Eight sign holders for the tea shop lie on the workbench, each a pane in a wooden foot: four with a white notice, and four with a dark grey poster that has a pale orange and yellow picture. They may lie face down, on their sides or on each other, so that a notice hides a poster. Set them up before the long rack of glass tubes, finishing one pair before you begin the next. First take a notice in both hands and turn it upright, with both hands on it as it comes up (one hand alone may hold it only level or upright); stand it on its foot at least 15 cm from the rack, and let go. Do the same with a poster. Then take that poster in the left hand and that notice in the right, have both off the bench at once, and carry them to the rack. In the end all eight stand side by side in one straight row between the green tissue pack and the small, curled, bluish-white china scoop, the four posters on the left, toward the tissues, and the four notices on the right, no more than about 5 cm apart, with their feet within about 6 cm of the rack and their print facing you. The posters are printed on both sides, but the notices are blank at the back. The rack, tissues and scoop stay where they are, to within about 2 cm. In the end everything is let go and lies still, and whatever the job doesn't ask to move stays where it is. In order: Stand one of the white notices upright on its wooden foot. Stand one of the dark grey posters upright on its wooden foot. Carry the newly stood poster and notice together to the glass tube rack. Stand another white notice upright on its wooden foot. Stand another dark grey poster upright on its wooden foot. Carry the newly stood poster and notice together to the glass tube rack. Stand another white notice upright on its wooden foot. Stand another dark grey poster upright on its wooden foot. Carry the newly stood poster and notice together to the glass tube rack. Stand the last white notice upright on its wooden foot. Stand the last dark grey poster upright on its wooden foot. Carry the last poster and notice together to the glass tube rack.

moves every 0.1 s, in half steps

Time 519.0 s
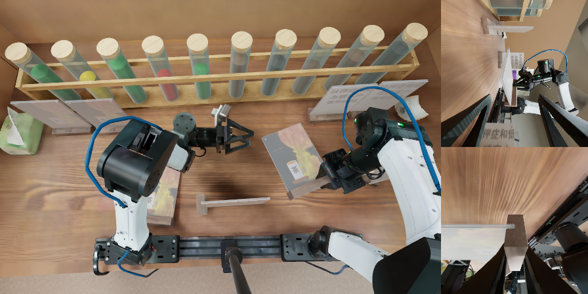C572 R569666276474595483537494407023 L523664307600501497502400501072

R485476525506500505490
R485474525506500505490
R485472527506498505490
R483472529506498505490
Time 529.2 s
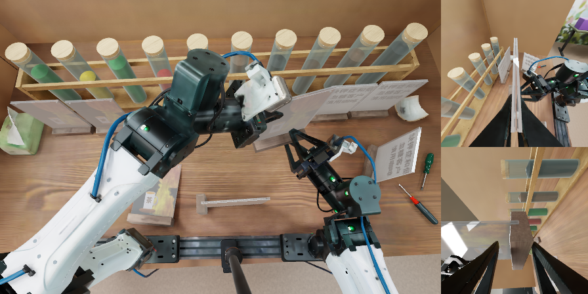C572 R542638299445504583500600496052 L529604298587542525528499404006

R525498459
R537494441
R533492449502496489520 L496512501
R520488462497488478520 L490524500
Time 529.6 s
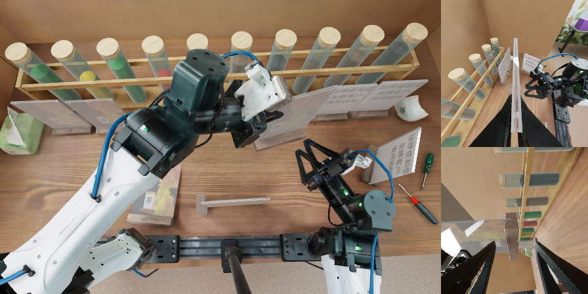C572 R551641293450509586500599489067 L529604298587541525528500404006

R506478477498484472510 L479554497
R501456484507482468500 L473578496
R498462489508484470500 L471584500
R502470492508488473500 L470586499498504504495
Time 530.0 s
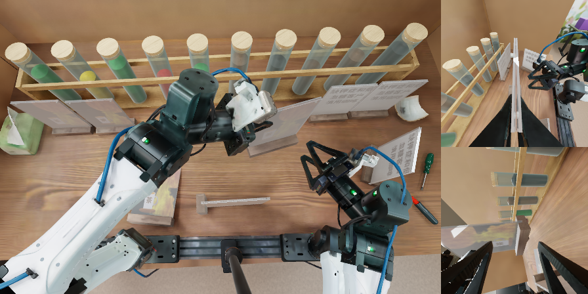C572 R552640291447521582512598483071 L526615298588541525528498404006

R504470495508490473500 L469586497501504504495
R508472497505492472500 L465588495501506504495
R504472499507494478500 L477564494501506504495
R506472498509494477500 L477564494501506504495
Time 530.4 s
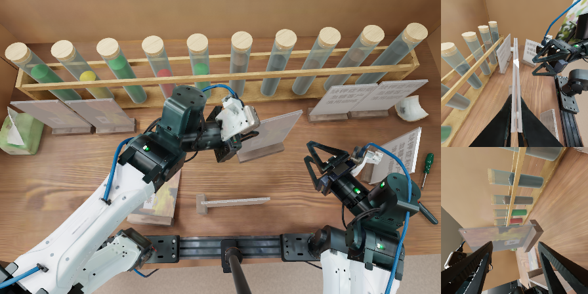C572 R553640291447528580521596480071 L521627297587542524528498404006

R509474499506494477500 L475568495501506502495
R513474501503496476500 L467584494
R509472503508496480500 L475568493
R511472502507496478500 L474568491499506503495
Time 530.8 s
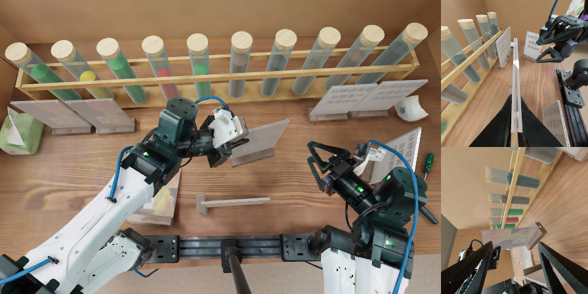C572 R554640290448535578529593478071 L517637297587542524527498404006

R514476503503498476500 L473568492501506502495
R518476505502498474500 L466586492501506504495
R521476505501498470500 L466594489499506506495
R525478505499498467500 L468596488498508504495
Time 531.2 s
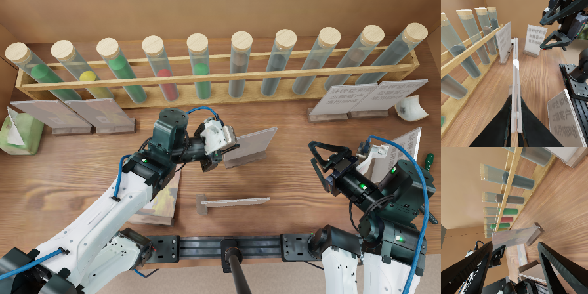C572 R556639290450544575537589473071 L512647297588541525527501404006

R529478507498498462500 L476590490496506505495
R532478507499496460500 L485584489493506505495
R536480507499496460500 L493562490495506503495
R536480507497496461500 L494550492493506505495
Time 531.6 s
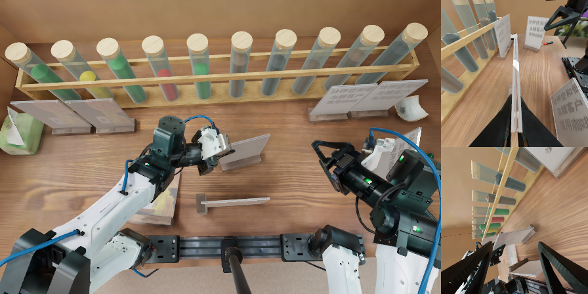C572 R559639290456556570551580467071 L510656296588542524526501403006

R541480506497496461500 L496540491493504505495
R543482507496496459500 L495532493495504503495
R548482506496496459500 L495528493495504503495
R552484505494496460500 L495528493494504502495
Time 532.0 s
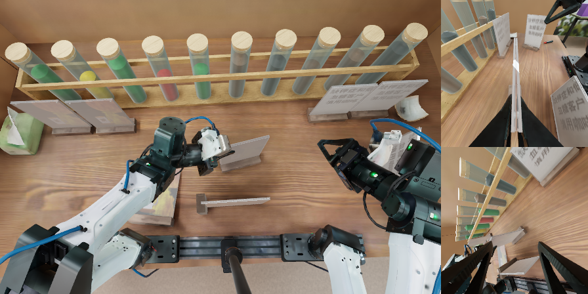C572 R565639290464568564563568463071 L510657296588542524525501403006

R557484505494496460500 L495528493494502502535
R558484504493494461500 L494528492492502503535
R562484501493494461500 L494528492492502506522
R564484502493492461500 L494528495492500506500
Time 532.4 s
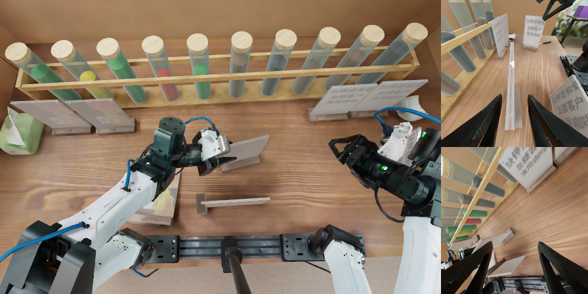C572 R573639290475578557573554459072 L510658296589541522523501403039

R572486502493492461500 L492520496495498506533
R575486500493492461500 L492510496498498504533
R582486500491490462500 L474494494499498503515
R585486497490490464500 L454482490
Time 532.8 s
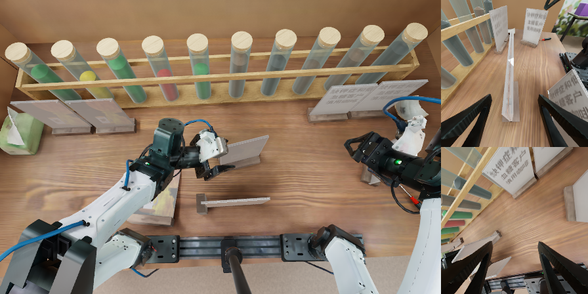C572 R585640290486585551581539457072 L506661295587545520525496403072

R593488497490488464500 L443460488503500505500
R593488494490488464500 L442446486507502507500
R593488494488486465500 L466434499511506519500
R593490494487486467500 L489422515516506530500
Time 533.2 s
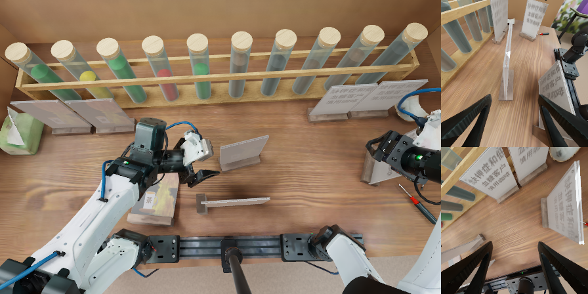C572 R599641290497590544587524457072 L497657290583554516526489404072

R593490494487486467500 L500426522517506539500
R593490494487488467500 L501438523516502548500
R590490497489488469500 L505448525512500553500
R588488498490488468500 L510456529508498555500
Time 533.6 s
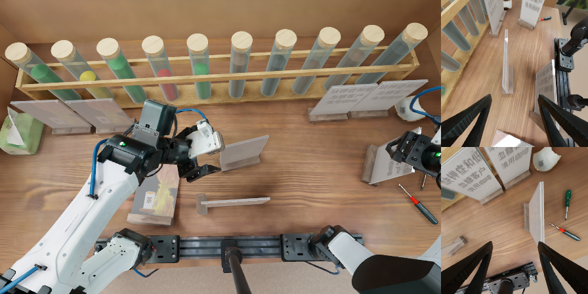C572 R613642289506593537591510460072 L498647290569571511522493403072

R566494501493490476500 L524462535506498554500
R546498503495492482500 L532466536505496553500
R528494502498496487500 L524476532506492540500
R518492502500498490500 L520480530507490532500
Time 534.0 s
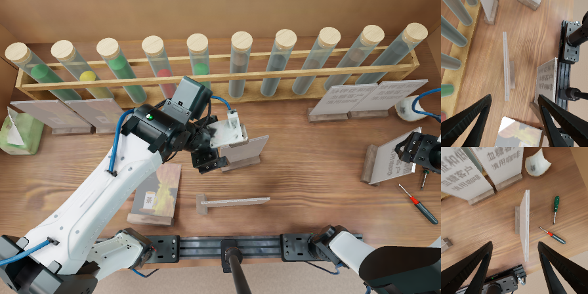C572 R619644290512593535593502463072 L504643292551586507520496402072

R513490501501500494500 L520482525504490527500
R510492500 L524480525504492524500
R509492499 L522482521505492521500
R509492499 L518482519504492517500
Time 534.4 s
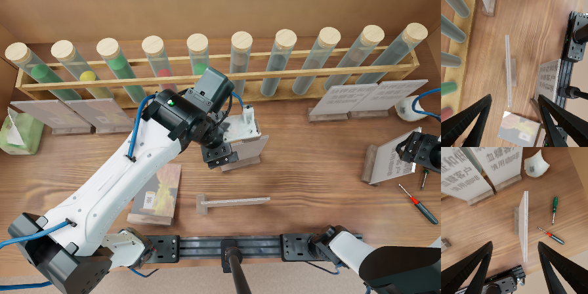C572 R619643290512593535593502463072 L508642294541591505521496402072

R509494499 L516484516505492514500
R509492499 L515490514505494511500
R507492500 L513496513507494510500
R507492503 L512500511506494508500
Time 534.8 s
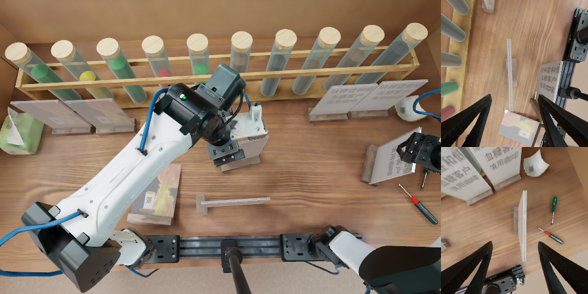C572 R620643290513593534593501463072 L510643295537593505522497402072

R505492504 L510498510505494507500
R504494502 L508492512506494505500
R501496502 L507488510508496504500
L506486508507496503500
